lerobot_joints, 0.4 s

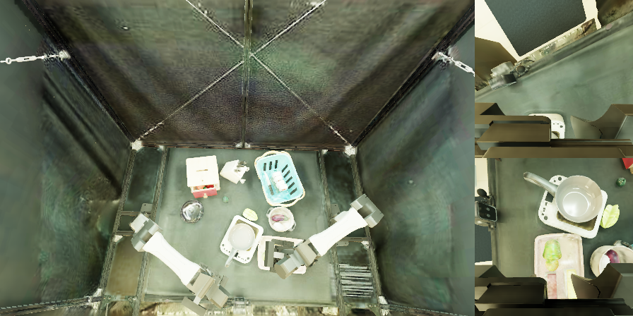R joints 28 94 68 -47 17 37, -155 -181 80, 9 39 -91, 99 -12 5, 74. L joints -31 124 114 -80 0 81, -213 105 105, -1 -1 -100, 46 89 -1, 74. Camera -238 15 1235, 43 0 -90, 0 -100 0
{"right_j1.pos": 27.5, "right_j2.pos": 93.9, "right_j3.pos": 67.8, "right_j4.pos": -47.1, "right_j5.pos": 16.9, "right_j6.pos": 36.6, "right_grip.pos": 100, "left_j1.pos": -31.1, "left_j2.pos": 124.4, "left_j3.pos": 114.5, "left_j4.pos": -79.7, "left_j5.pos": 0.1, "left_j6.pos": 80.9, "left_grip.pos": 100}

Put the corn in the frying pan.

{"right_j1.pos": 24.9, "right_j2.pos": 94.8, "right_j3.pos": 70.1, "right_j4.pos": -46.7, "right_j5.pos": 14.8, "right_j6.pos": 35.0, "right_grip.pos": 100, "left_j1.pos": -33.0, "left_j2.pos": 120.9, "left_j3.pos": 112.1, "left_j4.pos": -79.8, "left_j5.pos": -0.2, "left_j6.pos": 79.1, "left_grip.pos": 100}
